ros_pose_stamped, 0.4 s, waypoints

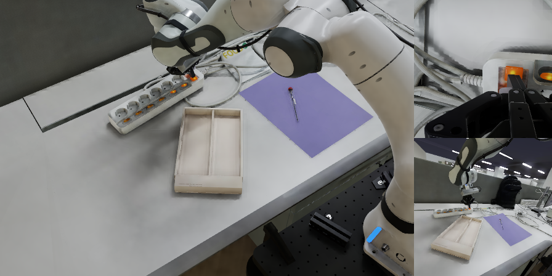R 736 95 69, 3 -28 -96, -8 96 -28, 0. Camera -228 680 1115, 53 -35 -77, -56 -83 0
pose: {position: {x: 0.7356, y: 0.0953, z: 0.0694}, orientation: {x: -0.042, y: 0.989, z: -0.140, w: 0.009}}
gripper: {position: 0.0000}

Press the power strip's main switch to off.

pose: {position: {x: 0.7321, y: 0.0831, z: 0.0794}, orientation: {x: -0.055, y: 0.988, z: -0.142, w: 0.005}}
